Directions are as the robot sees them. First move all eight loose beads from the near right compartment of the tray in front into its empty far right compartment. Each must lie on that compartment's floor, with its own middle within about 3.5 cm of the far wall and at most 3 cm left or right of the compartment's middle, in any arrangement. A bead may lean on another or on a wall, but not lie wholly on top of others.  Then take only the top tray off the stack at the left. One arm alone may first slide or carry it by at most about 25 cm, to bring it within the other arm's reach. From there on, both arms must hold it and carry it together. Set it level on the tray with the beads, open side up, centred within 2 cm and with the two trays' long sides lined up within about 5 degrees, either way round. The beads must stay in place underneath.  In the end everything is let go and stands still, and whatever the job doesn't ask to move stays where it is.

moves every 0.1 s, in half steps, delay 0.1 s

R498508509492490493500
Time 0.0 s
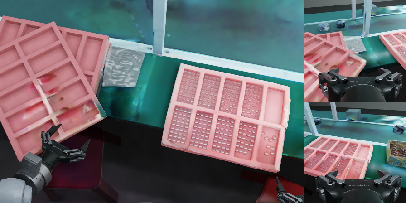C572 R604771283492556582600501509102e572733140 L441770316536559572589501455102e409722171

R496518517487480488500
R495526532480466482500
R494536538472458475500e691462559
R495536542472454473500e702442584
R494540538470454474500
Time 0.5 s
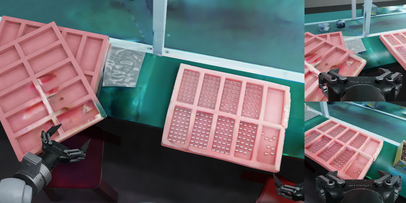C572 R603778289482571568593490535102e604727151 L441770316536559572589501455102e409722171

R496540540469456472500
R500542537469454470500e675326677
R501544535469454470500
R512542536474452473500
R510528527477468478500e535468615
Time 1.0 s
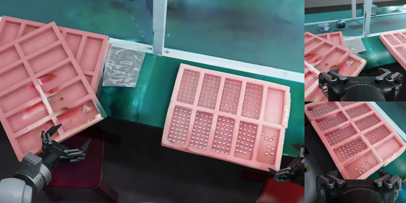C572 R600787298478589541571486569102e644699185 L441770316536559572589501455102e409722171

R513528542477460476500e533470646
R518522529476470472500e531434636
R525528540470460464500e524406689
R528538547462448455500e509386742
R541544557455436444500e488384777
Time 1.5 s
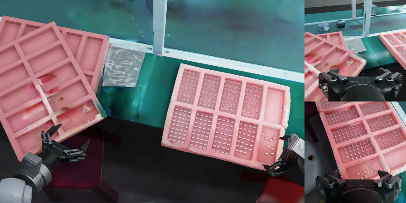C572 R595792302476593529558489581102e647699201 L441770316536559572589501455102e409722171

R561538556456436440500e473380767
R582526556462440439500e458380742
R590504548477460450500e463400661
R565488535492486473500e478444568
R524496507499500494500
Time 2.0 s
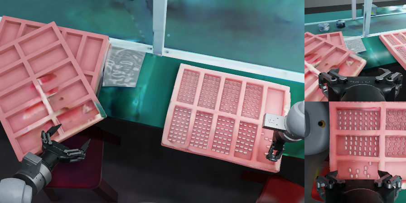C572 R598799311498600501522500597102e643685243 L441770316536559572589501455102e409722171

R503502497
hold
hold
hold
R499502506500500500460
R501506512500500500460
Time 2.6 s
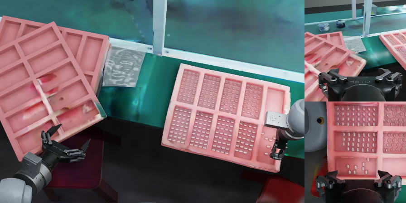C572 R600799312500600500523500597097e643683245 L441770316536559572589501455102e409722171

R502510520500500500460
R501512524500500500460
R501512522500500500460
R502514518500500500470e489496525
R503518512500500498485e490494521
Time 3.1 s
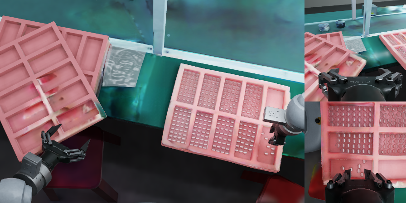C572 R600802316499600500522500597029e641684248 L441770316536559572589501455102e409722171

R506518507500500498495
R501526504
R502536500
R500534500
R500528500
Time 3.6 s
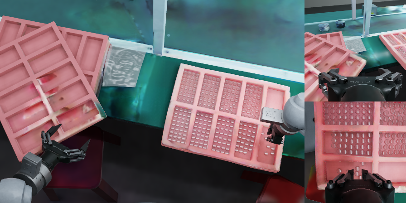C572 R600808317499600500522500597020e639686252 L441770316536559572589501455102e409722171

R500520502
R500514502e493492514
R500506502e494488511
R500504502
R500504500
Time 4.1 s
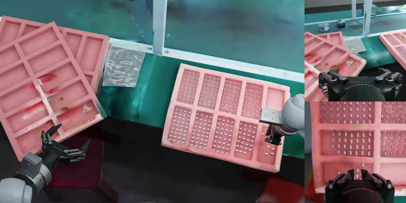C572 R600811317499600500523501597018e638686254 L441770316536559572589501455102e409722171

R500504500
R500504500
R500504500
R500504500
R500504500
R500504500
R500504500
R500504500
R500504500
R500504500
hold
R500502500
R500502500502500500490
R500502500500500500490
R500502498500500500494e497494505
hold
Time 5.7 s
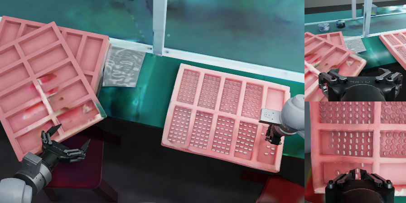C572 R600811318499600500523500597013e638686254 L441770316536559572589501455102e409722171

hold
hold
R500476498498500500505
R500450498
R508432547508500500500
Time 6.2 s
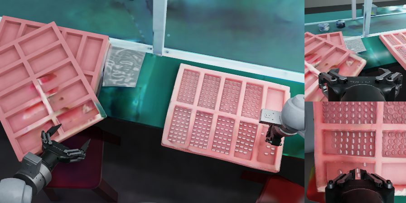C572 R600811316499600499522501597013e638684254 L441770316536559572589501455102e409722171

R514432585516500501500
R521456618521500504500
R524480632523500503500
R531498635521504504500
R526504631519502504500
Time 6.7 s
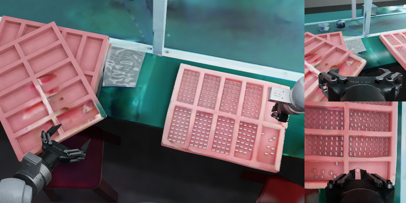C572 R604799340497599513521488597013e636682257 L441770316536559572589501455102e409722171

R526518601513502501500
R517528568506504501500e473540534
R509518535e485528515
R503502514
R502494508
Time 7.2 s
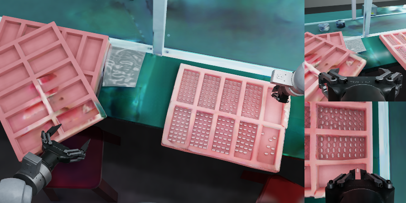C572 R607805357496598520523482596013e630689266 L441770316536559572589501455102e409722171

R500494508
R500494508
R499494506
R499496504
hold
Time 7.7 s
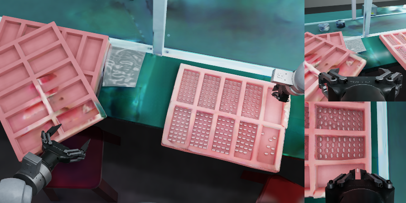C572 R607804358495598520523481596013e630689266 L441770316536559572589501455102e409722171

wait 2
R497518507
R494538509
R495540505
R497528507
R502514508
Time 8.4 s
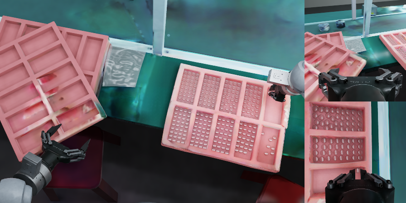C572 R606809359495598520523481596013e628692268 L441770316536559572589501455102e409722171

R501510504
R500506500500500500514
R500504498500500500507
hold
hold
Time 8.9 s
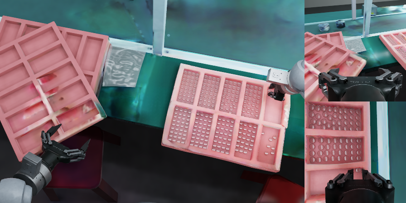C572 R607810361495598521523481595021e626693269 L441770316536559572589501455102e409722171

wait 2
R501480494
R504460489
R506438462498500498500
R502432432493500497500
R490458404487498499500
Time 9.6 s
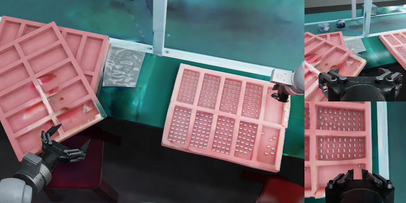C572 R607804357496598520524481595020e630688266 L441770316536559572589501455102e409722171

R480486388483498497500
R480500377483498496500e534496448
R478498380483498497500e531500446
R474502381484498501500
R479506382485498499500
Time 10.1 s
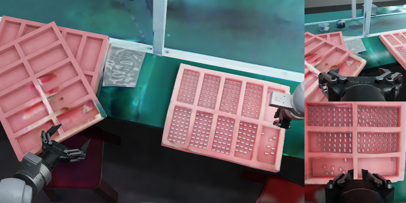C572 R604798330499600507523494597020e639683253 L441770316536559572589501455102e409722171

R487512409491500498500
R489516437
R496520470
R499524486
R502514498
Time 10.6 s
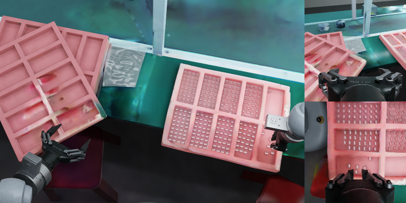C572 R601802310500600501523499597020e643683244 L441770316536559572589501455102e409722171

R502506500
hold
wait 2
R500524500
R500546500
R501542496
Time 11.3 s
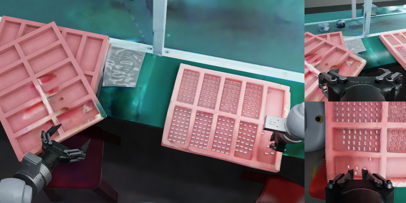C572 R601805311500600501523499597020e643685245 L441770316536559572589501455102e409722171

R502526498
R502514500
R500508500
Re496488511
Re496486511
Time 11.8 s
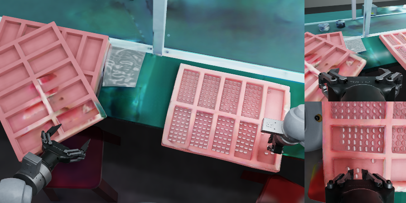C572 R601811310500600500523500597020e642688246 L441770316536559572589501455102e409722171

R500502500500498500489
R500502500500498500489
R500502498498498500493
hold
hold
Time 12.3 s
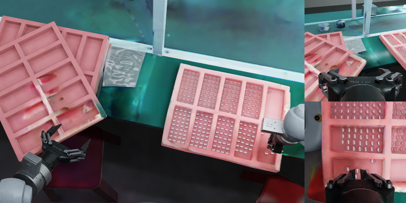C572 R601811311500600500522500597013e641686248 L441770316536559572589501455102e409722171

hold
R500480498500500500505
R500458498
R505436534506500499500
R512426565510500498500
R519450600514500497500
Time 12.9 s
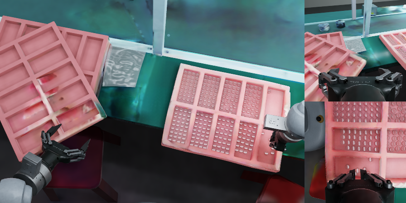C572 R601803313500600501522499598013e641683248 L441770316536559572589501455102e409722171

R524478622518500496500
R527494625517502494500
R524496624515502495500
R524502622514502497500
R526510619514502497500
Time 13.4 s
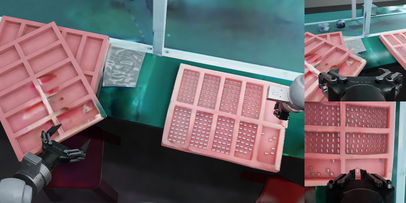C572 R606799342503599514521486597013e635683259 L441770316536559572589501455102e409722171

R523520589510502498500
R515526558
R510516529
R504502511
R503494505
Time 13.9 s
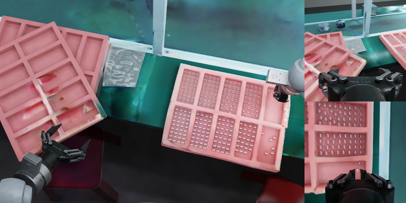C572 R609804357504598518521481596013e628688268 L441770316536559572589501455102e409722171

R501494506
R501494506
R501496506
R503496503
R503498503
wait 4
R501518504
R502538508
R501540504
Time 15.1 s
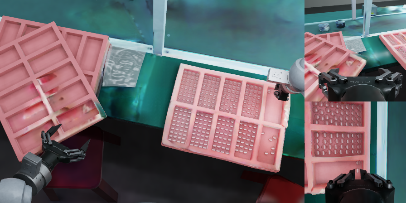C572 R610804359504598520522480596013e628688268 L441770316536559572589501455102e409722171

R501528506
R501514506
R498508502
R498506500498500500514
R496504499498500500507
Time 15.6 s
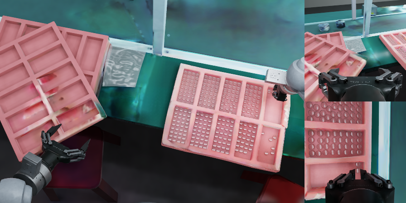C572 R610810360504598519522480596014e626692270 L441770316536559572589501455102e409722171

R497504497
R497504497
R497504497
R498502498
R499476494
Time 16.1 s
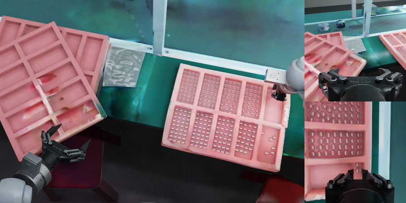C572 R610811360504598519522481596020e626691270 L441770316536559572589501455102e409722171

R497452488
R491436457498500500500
R483436420494500501500
R474464389488498503500
R470488378487496505500
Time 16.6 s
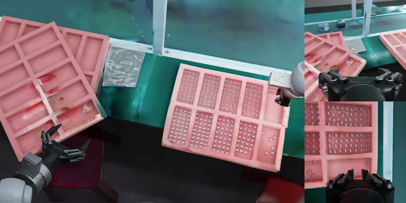C572 R609800351504599516523484596020e631684264 L441770316536559572589501455102e409722171

R470500367485496505500
R472498371484498503500
R471500373486498503500e533506434
R470504371488498503500e532510430
R472514398493500504500
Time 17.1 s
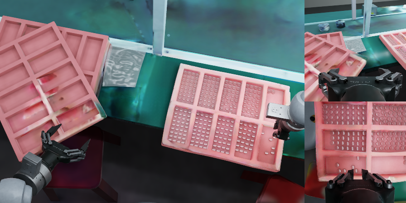C572 R602799316501600503523497597020e641681248 L441770316536559572589501455102e409722171

R479518429
R490522463
R495522485
R500514498
R500504500
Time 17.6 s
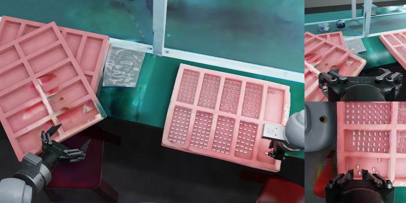C572 R599803304500600500522500597020e644684241 L441770316536559572589501455102e409722171

R500500502
hold
R500522502
R500546502
R500542498
R502526498
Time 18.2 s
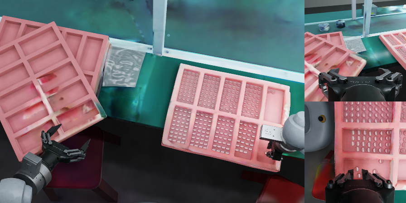C572 R599809304500600500522500597020e644686242 L441770316536559572589501455102e409722171

R500514500
R500508500
Re496488511
Re496484511
R500502502500498500489
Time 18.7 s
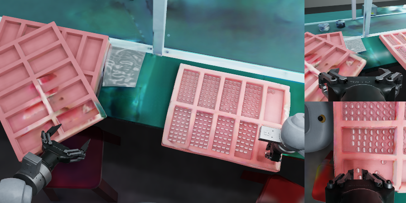C572 R599811304500600500523500597020e643687244 L441770316536559572589501455102e409722171

R500500502500498500489
R500500498500498500493
hold
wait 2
R500476500500500500505
R500450500
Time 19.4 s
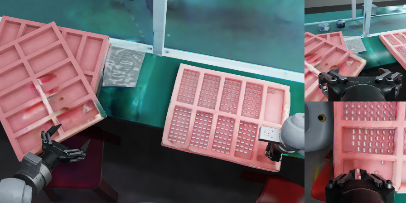C572 R599811304500600500522500598013e643685245 L441770316536559572589501455102e409722171

R511436543504500499500
R521436579510500498500
R533458616516502497500
R535484627516502497500
R540498629515502495500
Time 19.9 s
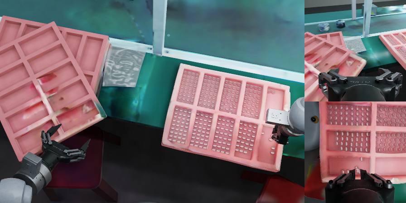C572 R602799317501600505521495598013e642680246 L441770316536559572589501455102e409722171

R540498629515502495500
R540504629514502497500
R540510629512502497500
R533524595507502496500
R524530564e469540537
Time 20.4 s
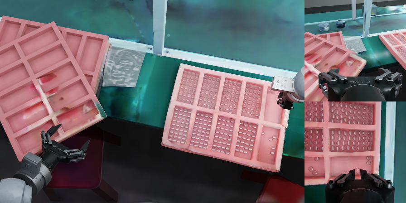C572 R611800351503598518521482596013e633684262 L441770316536559572589501455102e409722171

R515522530e485530517
R506508511
R501500504
hold
hold
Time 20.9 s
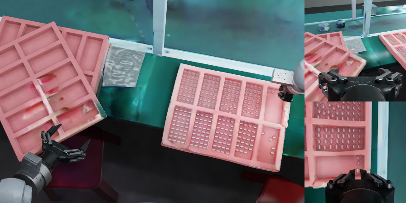C572 R613804357504598519521481596013e629689266 L441770316536559572589501455102e409722171

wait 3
R503518503
R505538505
R505538505
R504526507
R502512510
R502506508
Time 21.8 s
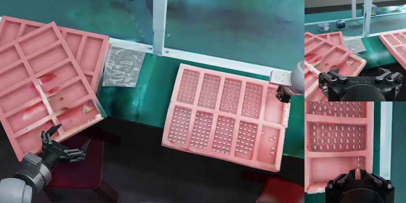C572 R614811358504598518521481596013e627693269 L441770316536559572589501455102e409722171

R501500506502500502514
R500500502500500502507
hold
hold
hold
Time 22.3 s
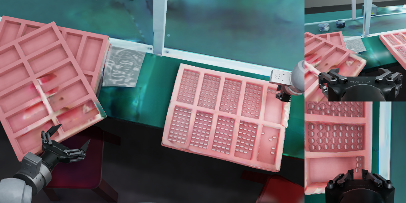C572 R614811359504598518522481596020e627693269 L441770316536559572589501455102e409722171

hold
R499478496
R498456492
R486436464497500503500
R474432434493500506500
R460458406488498509500
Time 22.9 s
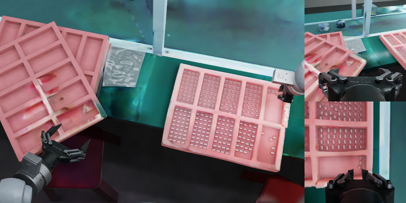C572 R612802354502599516522484596020e631688265 L441770316536559572589501455102e409722171

R450486392484496512500
R449502384483498514500e533508446
R451504388484498514500e533514444
R460512417491498508500
R471518441495500503500
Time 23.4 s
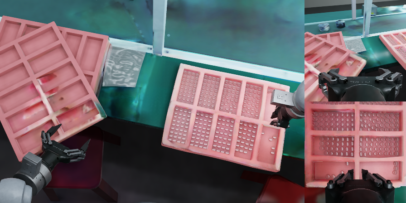C572 R601799328492600503522498598020e639686252 L441770316536559572589501455102e409722171

R484520471
R496522489
R500514498
R502506500
hold
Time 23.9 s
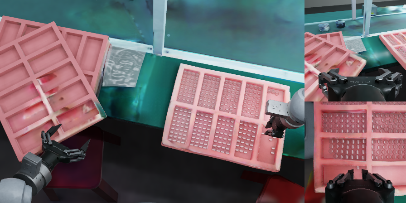C572 R598803322491600501522501598020e640688250 L441770316536559572589501455102e409722171

hold
R500522502
R498544502
R498542498
R500528498
R500514502
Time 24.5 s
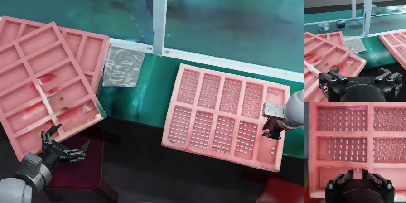C572 R597810322491600502522500598020e639691252 L441770316536559572589501455102e409722171

R500506500
R500502502
hold
R500502502502500500489
R500502500502500500489
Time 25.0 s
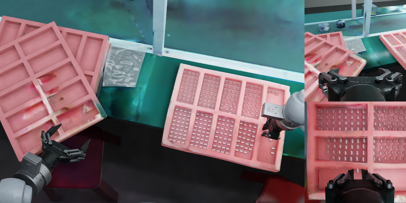C572 R597811322491600502522500597017e639691252 L441770316536559572589501455102e409722171

R500502498500498500493e499492504
Re499492504
hold
hold
R503478497500500500505
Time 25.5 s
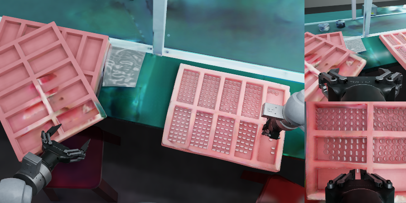C572 R597811323491600502522500598013e639690252 L441770316536559572589501455102e409722171

R507454496
R525434531505500495500
R538430561510500490500
R547454596515502483500
R552480618518502478500
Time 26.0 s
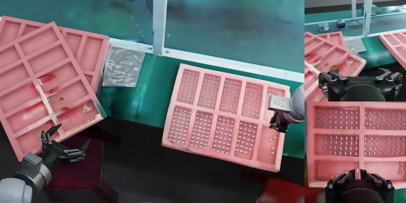C572 R603800329497600505521496598013e638686253 L441770316536559572589501455102e409722171

R553498622518502478500
R556504619516502480500
R543520587510502488500
R531530557505502493500
R518520527
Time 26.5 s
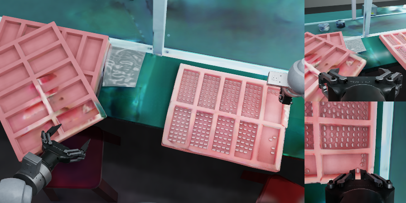C572 R613801353511598516520482596013e630687266 L441770316536559572589501455102e409722171

R509502512
R504494507
R502494508
R501496506
R501498504
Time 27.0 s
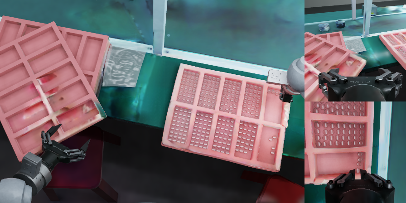C572 R615804356513598517521481596013e628689268 L441770316536559572589501455102e409722171

hold
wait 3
R505518503
R509538504
R509540502
R509528504
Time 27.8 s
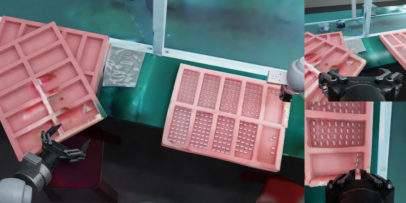C572 R616808358513598517520480596013e627691269 L441770316536559572589501455102e409722171

R507514505
R504510501
R500506500498500502514
R498504500498500502507
hold
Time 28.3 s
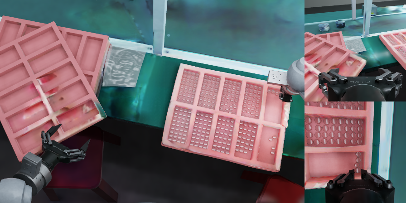C572 R617811359512598517521481596018e626693270 L441770316536559572589501455102e409722171

hold
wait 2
R495476495
R490452490
R479436458496486501500
R469436421491474504500
